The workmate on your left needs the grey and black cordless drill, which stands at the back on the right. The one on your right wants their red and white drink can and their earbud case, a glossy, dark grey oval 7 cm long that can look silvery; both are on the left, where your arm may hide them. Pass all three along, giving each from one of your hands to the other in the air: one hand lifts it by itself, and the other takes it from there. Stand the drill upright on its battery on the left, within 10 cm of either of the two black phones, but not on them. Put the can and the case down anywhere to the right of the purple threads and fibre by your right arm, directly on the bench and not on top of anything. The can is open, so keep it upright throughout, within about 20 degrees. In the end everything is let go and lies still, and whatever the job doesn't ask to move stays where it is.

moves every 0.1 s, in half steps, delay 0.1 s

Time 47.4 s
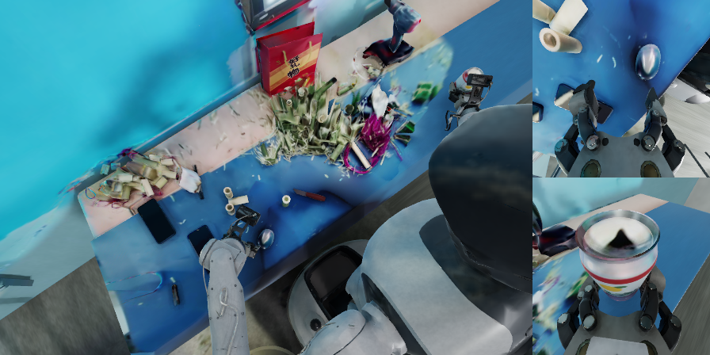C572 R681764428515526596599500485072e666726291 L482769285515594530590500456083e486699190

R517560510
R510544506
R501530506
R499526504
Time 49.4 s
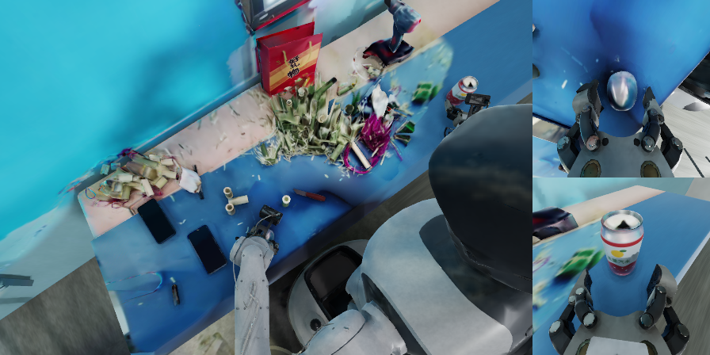C572 R681770416515525596599501485101e665726282 L499783288515594530589500455067e494708192

R504500499 L500500502500500500460
L502500501500502500460
L502500501500502500460
L502500501500500500460
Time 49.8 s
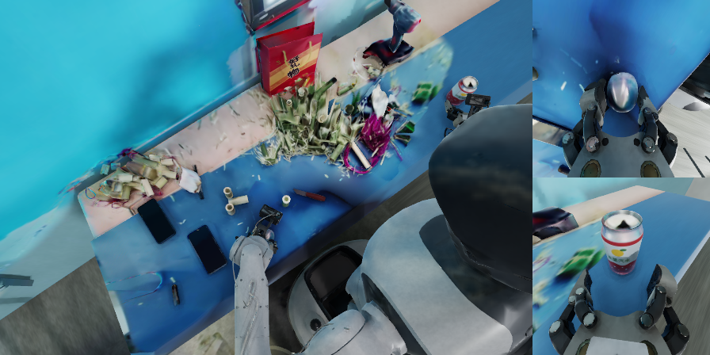C572 R681770415515525596599501485101e665726281 L499783289515594530589500455052e494708193

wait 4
R494478491493494506500 L502486500
R485456483488488511500 L500470500
R475414473484480518500 L497458505504500499490
R465392465477474524500 L496454509506500499490
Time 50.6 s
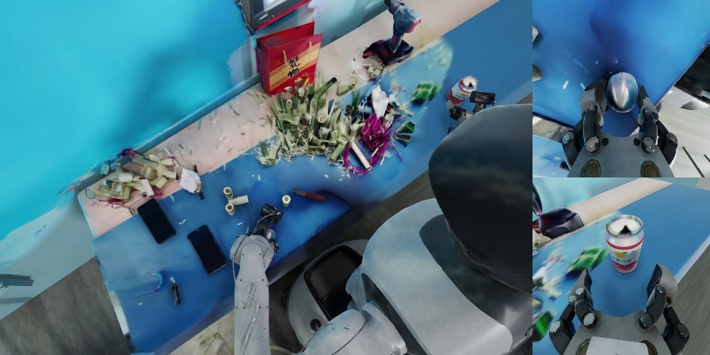C572 R679765413507533594599507490101e668723277 L500780289516594530589499455052e493708192

R441388463476468527500 L500444516510500498490
R420404460474466529500 L502434524515500494490
R398436461474466529500 L502434534520500491490
R384458465474466529500 L504440542524500488490
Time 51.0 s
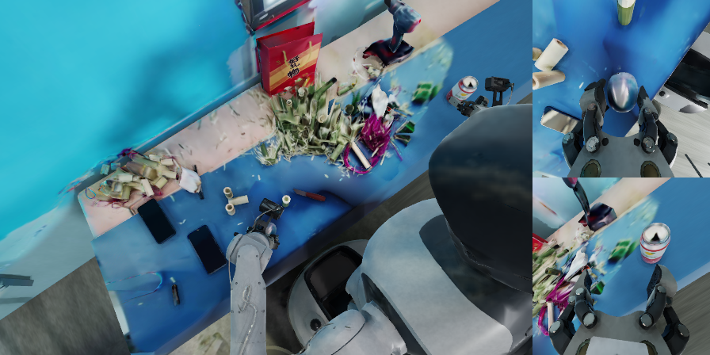C572 R664747404477550584595530508101e676716273 L500768293519590538589500455052e491705191

R376476465474468529500 L508444548528500487490
R375480469476470529500 L507446552530500486490
R369486469474470529500 L510452557531500484490
R369486469474470529500 L509456562531500484490e522528513
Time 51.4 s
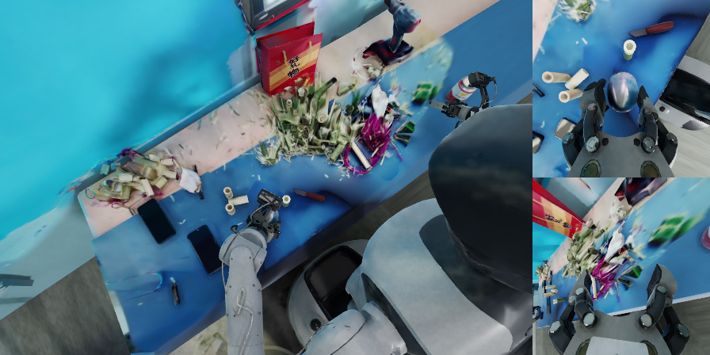C572 R636743395445557561581556520101e678716279 L503755306530576558589500454052e492706191

R367484469476468529500 L509462562529498485490e524532521
R369486469477468531500 L508462566531498482490
R371488468475470531500 L509462568531500484490
R371488468472470530500 L507464568529498485490
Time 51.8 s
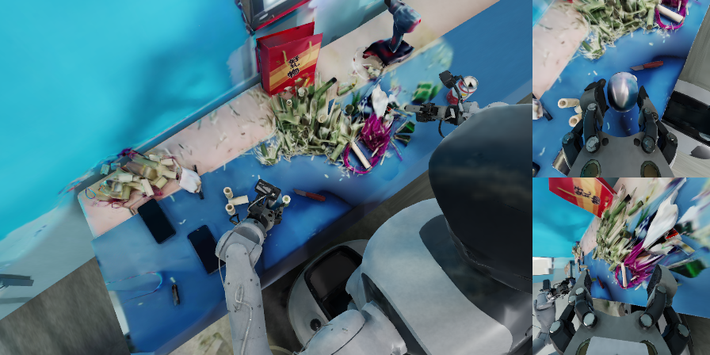C572 R612741389424553539563574523101e677719288 L506748317537560571589499454052e496711195

R368486467474470529500 L511466569531500484490
R368486467474470529500 L511470571531500484490
R368488467473470531500 L511470571529500483490e505518546
R371486468475470531500 L513470571529500485490e497512548
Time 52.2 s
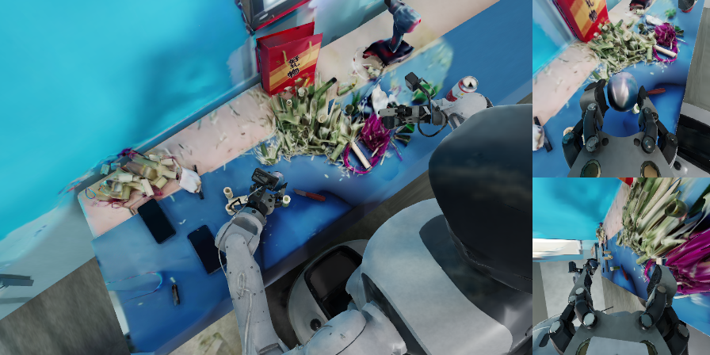C572 R586738381409539511541590518101e670723300 L508741331543538582589499454052e500718203

R368486467473470531500 L512472567530500486490
R368486465473470531500e434512568 L514474566527500485490
R368486465473470531500e426508568 L512474563525500486490
R370488466474468529500 L511474559525500486490e497504554
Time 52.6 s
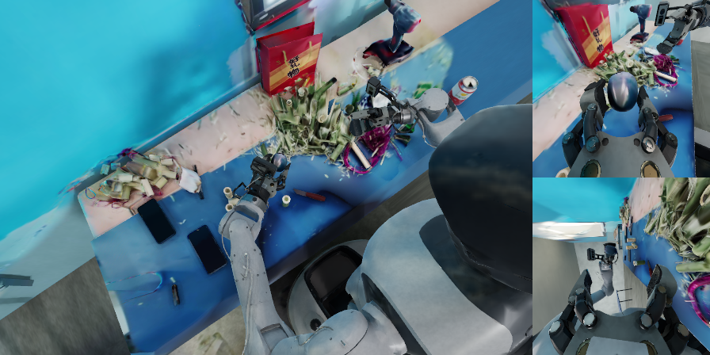C572 R560736373403517485517599505101e656727312 L510735345545515588589499454052e502721214

R372486468474470529500 L509478551522500488490e489496548
R375484469474472529500 L509484545518502491490
R396486472479478524500e412484551 L507486537515502492490
R414488478482482519500e429478546 L506488532511500493490
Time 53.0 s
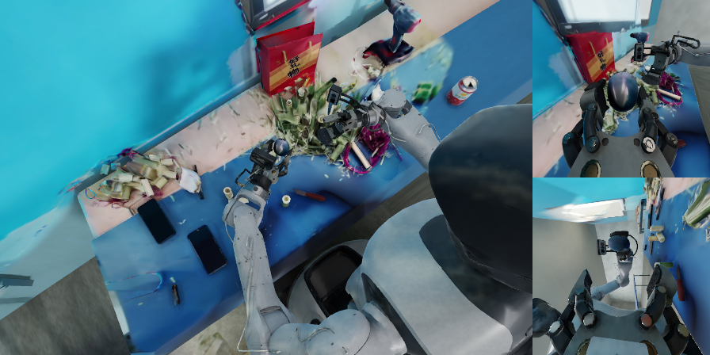C572 R534733366408489463494599486101e635727324 L512731356546497589589499454052e502721224

R436496485488484511500 L504490524509500496490
R447496486490488511500 L505490519509500496490e487492522
R469494493493494506500 L501494512e484490512
R487496497e494494510
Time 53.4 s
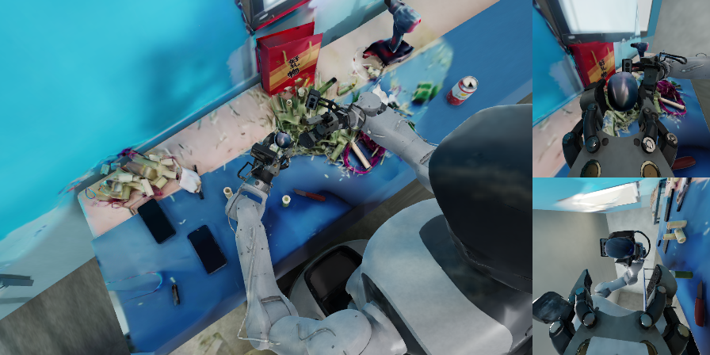C572 R524733363412480457489597478101e625724329 L513729360546490588589499454052e502721228

R496498501
hold
hold
hold
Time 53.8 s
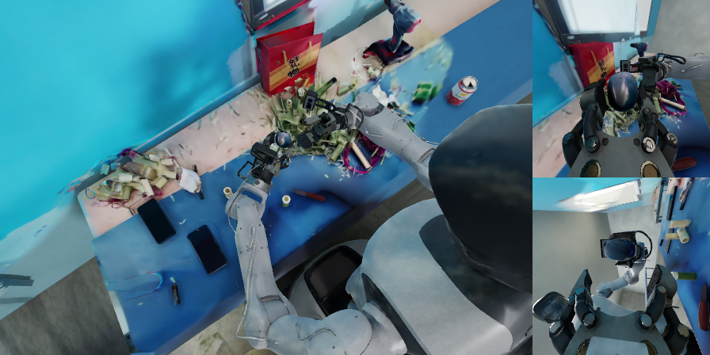C572 R523732363412480457489597477101e624723330 L513729360546490588589499454052e501721229

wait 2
R479494489
R458488480
R438480466
R431478463
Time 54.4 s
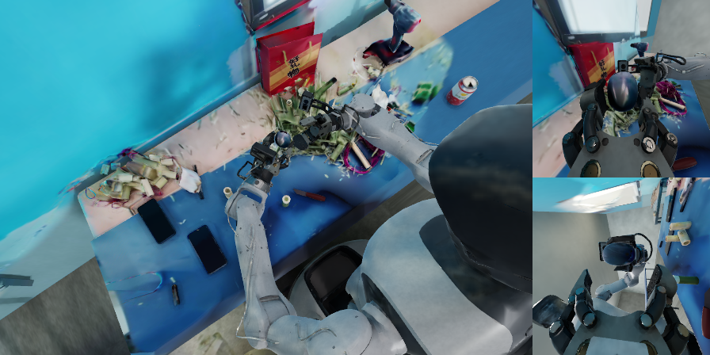C572 R518732361412481457490597478101e623723330 L513729360546490588589499454052e501721229

R445480468500498502492e480494503
R461484477500498502492e489494507
R482496486502498500460
R493498496500500500460
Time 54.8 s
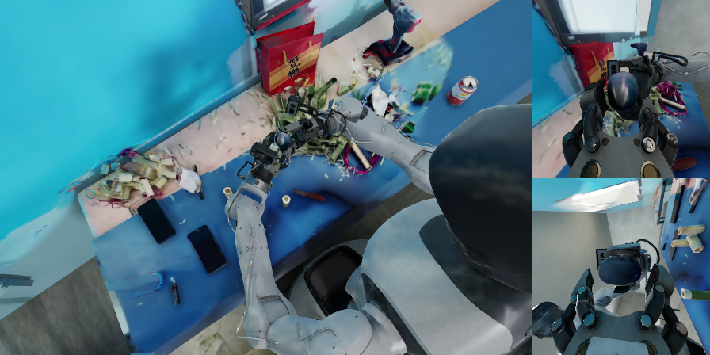C572 R508729356412481456490597478083e618722329 L513729360546490588589499454052e501721229

R498498499500500502460
R499500496500500500460
R500498498500500500460
R500498498500500500460
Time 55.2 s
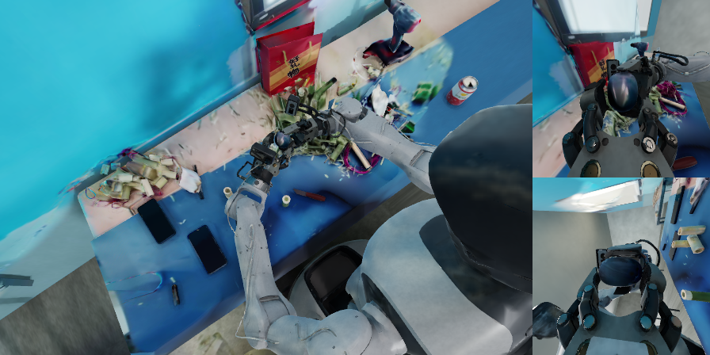C572 R508728356412480457489597478073e618722329 L513729360546490588589499454052e501720229

hold
hold
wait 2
L502500500500500500519
L502500500500500500519
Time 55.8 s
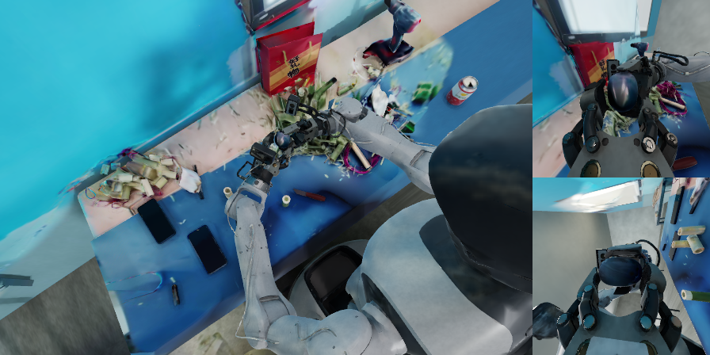C572 R508728356412481457489597478073e618722329 L513729360546490588589499454053e501720229

L502500500500500500517
hold
hold
hold
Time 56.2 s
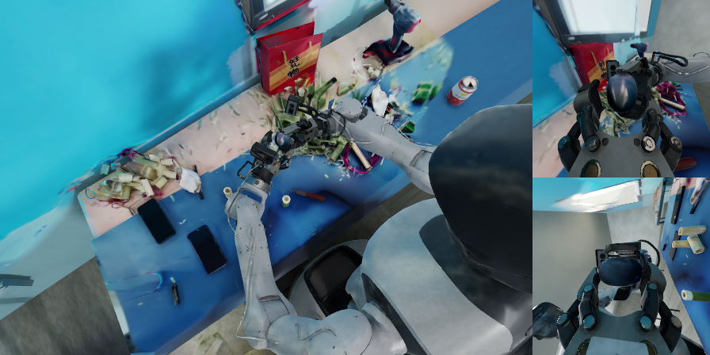C572 R508728356412480457489597478073e619723329 L513729360546490588589499454070e501720228

hold
R524506513 L486506477
R549512525 L474508453
R587518551507506488490 L459508434488486501510
R612518563515512476490 L457506426478472503510
R629516571525518467490 L476500444478470503516
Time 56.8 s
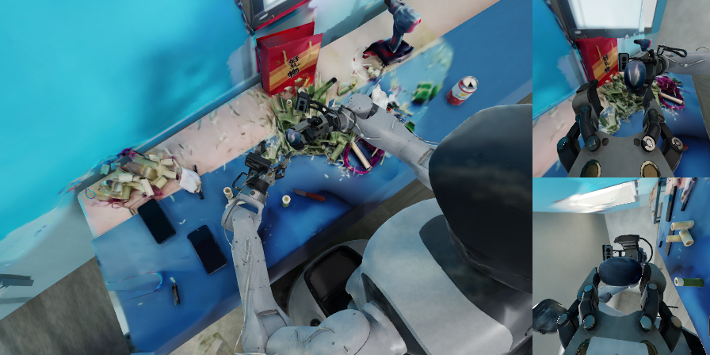C572 R520730361411486457494598480073e628723330 L507730351539496592592497460076e500720218

R633516570527520460490 L492498469478472501511
R635512570529520458490e637462513 L501492485484480500510
R635512570529520458490e629450511 L499494488490486500505
R634512568529520458490 L496498493494494501500
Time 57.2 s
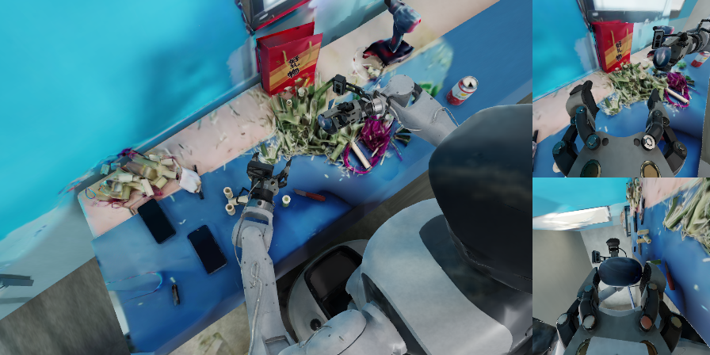C572 R548734377406522473524597498073e656717332 L505730345521510597598494480092e504720206

R634512568528520456490
R635514563528518456490 L496498499
R636516559528518456490
R639522552528520456490e581440476
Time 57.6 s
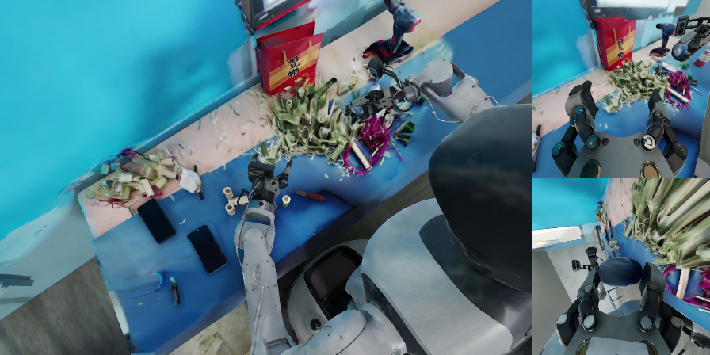C572 R575737390416553493553584511073e676706331 L505730344521511597598493480092e504720205

R639526544528520456490e572446466
R638530534526520456490
R641534527526520454490
R640540517526520454490
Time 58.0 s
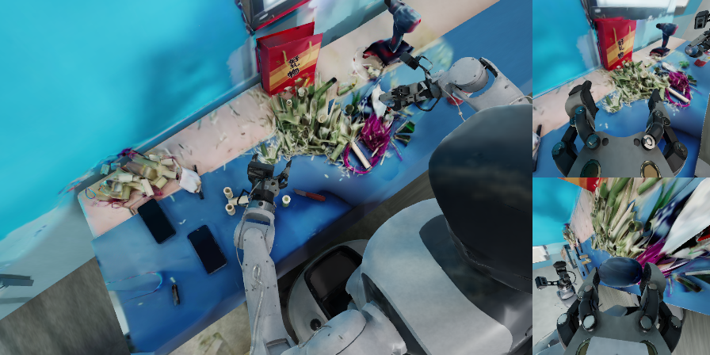C572 R600742398434574515575564515073e688697325 L505730344521511597598494480092e504720205

R638542509524518457490
R636546499523518459490
R637548495523520459490e521508419
R633552490523520459490e517508418
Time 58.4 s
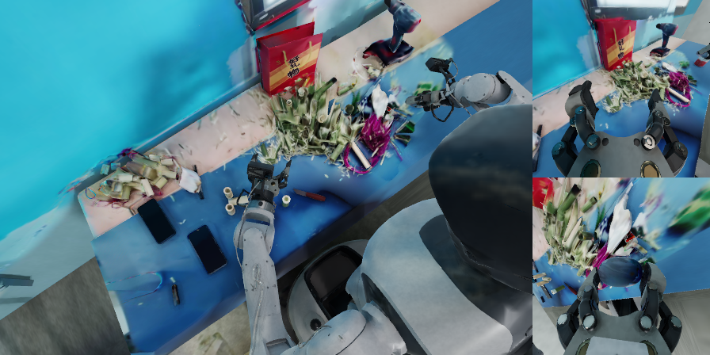C572 R633751401468586540595529513073e696693310 L505730344521511597598494480092e504720205

R631552490524520463490
R617570490520518466490
R602586489515516469490
R557596488506508484490
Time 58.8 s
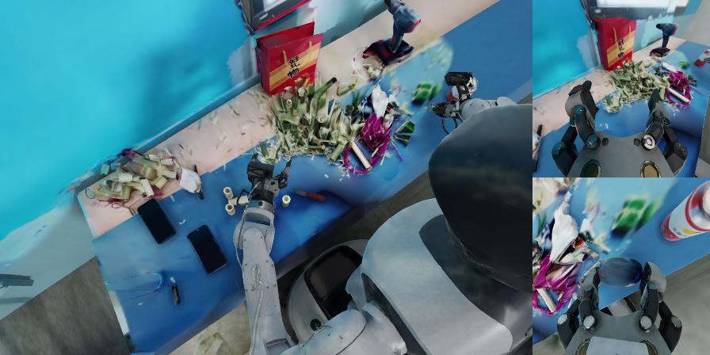C572 R654761401493582556600505504073e697695299 L505730344521511597598494480092e504720205

R520594491
R501568498
R498546500
R499532502e486524501
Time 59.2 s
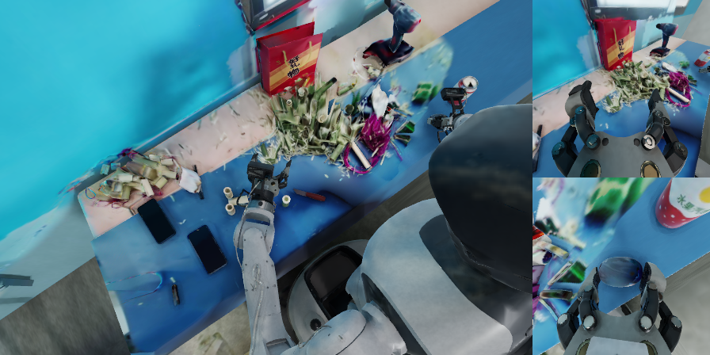C572 R659778399499582557600501501073e695699298 L505730344521511597598494480092e504720205

R499528502e487522499
R499516502
R499504502
hold
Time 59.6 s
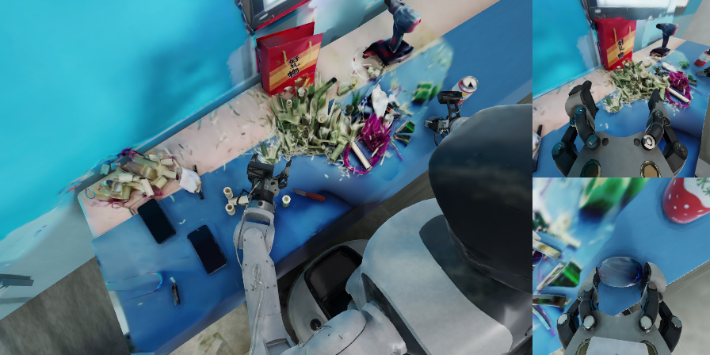C572 R659782399499582557600501501073e694701298 L505730344521511597598494480092e504720205

hold
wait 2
R499500502500500500524
R500500502500500500524
R500500500500500500520
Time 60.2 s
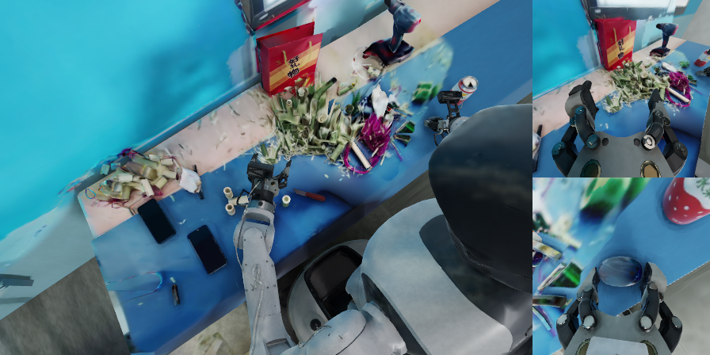C572 R659782400498582557600501501091e694701298 L505730344521511597598494480092e504720205

R500500500500500500505
hold
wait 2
R500476500
R500452500
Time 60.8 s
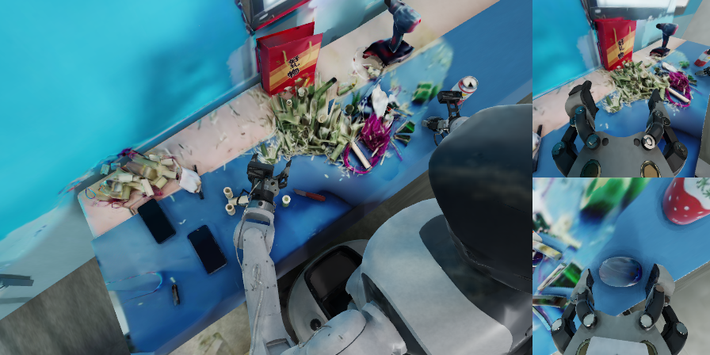C572 R659781399498582557600501501095e694701298 L505730344521511597598494480092e504720205

R490416517508500500500
R479394532516500498500
R460390553529500499500
R449396568537500501500e487520515
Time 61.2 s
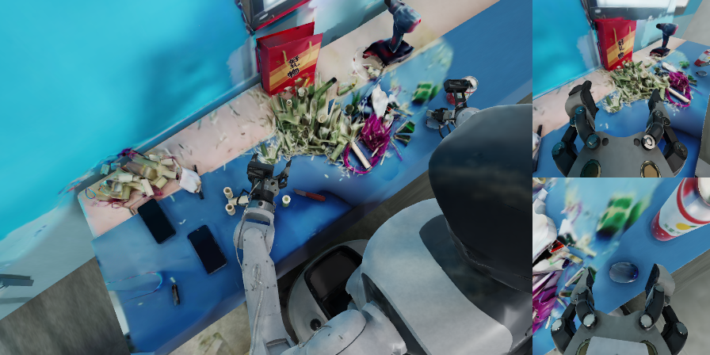C572 R657765404500577564600500500095e695698298 L505730344521511597598494480092e504720205

R436414582540500503500e473536531
R428428590540500503500
R423446595539500501500
R420454602539500501500
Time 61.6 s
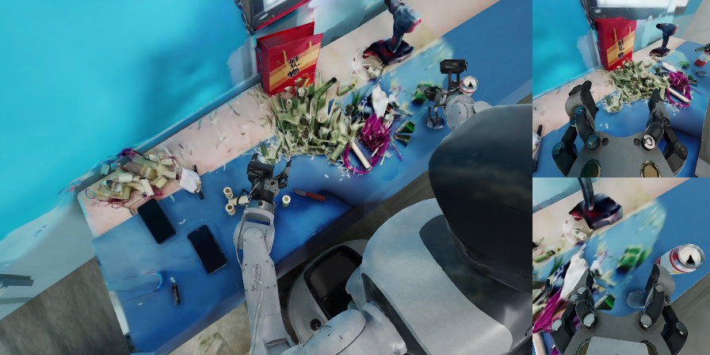C572 R644748421500556583600500500095e690705305 L505730344521511597598494480092e504720205

R420466600535500502500e422564560
R424470599535500502500e408566554
R432480583528502505500
R443486570522502505500
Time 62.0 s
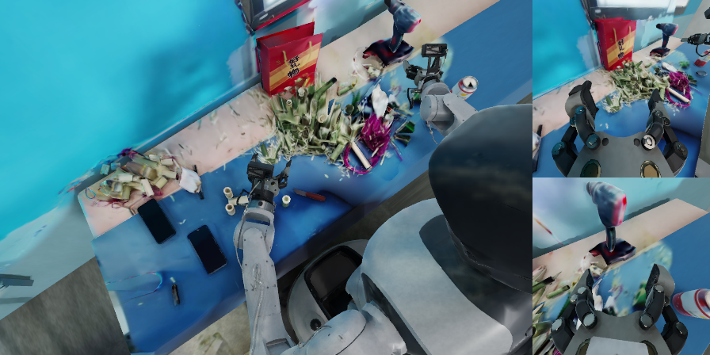C572 R628740442501530596600500499095e675715317 L505730344521511597598494480092e504720205

R461488551517500502500
R473494533511500501500
R487498515
R493500506e485508499
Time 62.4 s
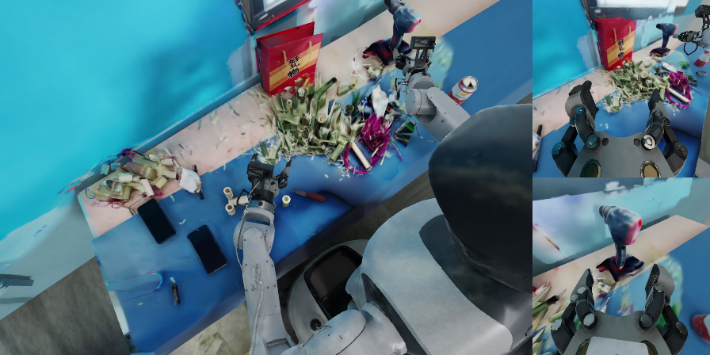C572 R623738450501521598600501499095e666719322 L505730344521511597598494480092e504720205

Re491506496
hold
hold
hold
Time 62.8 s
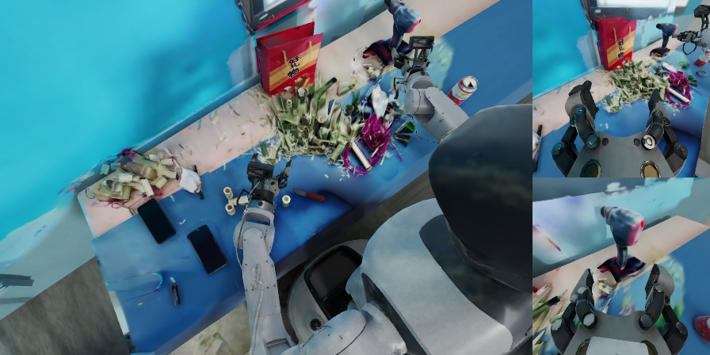C572 R622738450500521598600501499095e664720323 L505730344521511597598494480092e504720205

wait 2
R501516514
R502532526
R501554547500498500494
R499568564500494500494
R503556571498498500488
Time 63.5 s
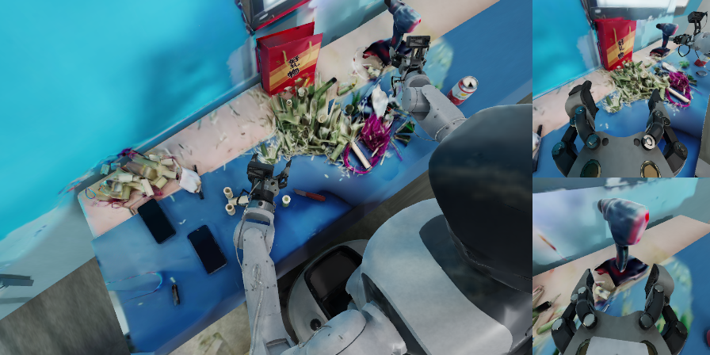C572 R622746457498520598600501502092e659720326 L505730344521511597598494480092e504720205

R504538573498500500491
R497514571500500500486
R499506564500502500490
R497498548500502500491
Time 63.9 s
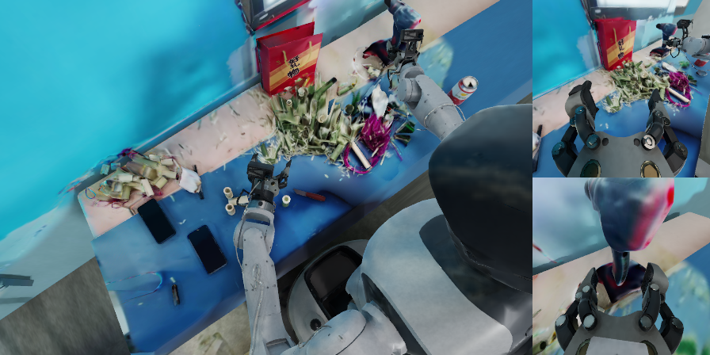C572 R623753471497521598600501503077e649717337 L505730344521511597598494480092e504720205

R498498535500500500495
R496498517500500500460
R500500506500502500460
R496500501500500500460
